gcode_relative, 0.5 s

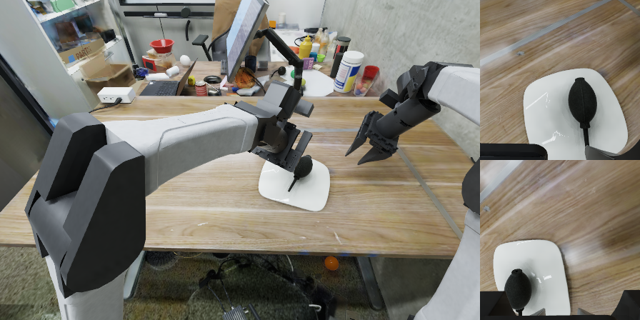R 421 -277 122, 29 27 -92, -43 -82 -38, 38. L 407 -66 120, 56 -40 -73, -58 -81 -1, 74. Camera 13 24 542, 69 2 -73, 2 -100 -1

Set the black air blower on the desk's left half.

T1 G91 G1 X-0.3 Y-22.1 Z-17.2 A4.5 B-1.0 C1.4 S31.7
T2 G91 G1 X-2.3 Y-27.3 Z-1.5 A0.0 B-0.2 C1.4 S74.0
